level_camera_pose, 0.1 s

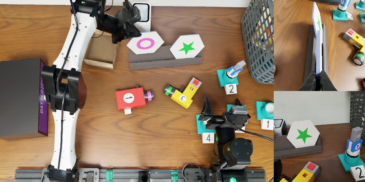R 290 718 216, 4 8 100, 100 4 -4, 98. L 14 711 464, 85 53 2, 10 -12 -99, 7. Camera 900, 2 94 33, 100 -2 0
R573680304504508600600504496098 L504678366585553502510488401007

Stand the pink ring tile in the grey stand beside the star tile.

L505683367584554500510485402000
